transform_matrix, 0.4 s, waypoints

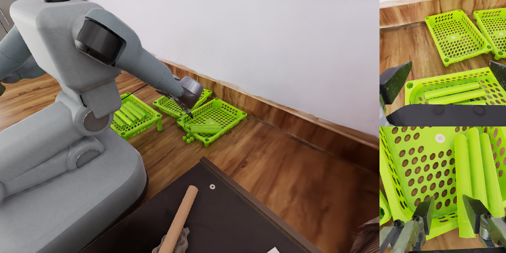R 491 -109 120, 32 -35 -88, -38 -90 22, 42. L 304 325 381, 79 -23 -57, -28 -96 -1, 101. Camera -249 -723 866, 58 49 -66, 64 -77 0
right matrix: 0.866 -0.383 0.322 0.491 -0.266 -0.898 -0.352 -0.109 0.424 0.219 -0.879 0.120; gripper: 0.042
left matrix: 0.542 -0.278 0.793 0.304 -0.162 -0.961 -0.226 0.325 0.825 -0.006 -0.565 0.381; gripper: 0.101

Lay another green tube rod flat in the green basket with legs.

right matrix: 0.860 -0.434 0.267 0.483 -0.316 -0.865 -0.388 -0.128 0.400 0.250 -0.882 0.118
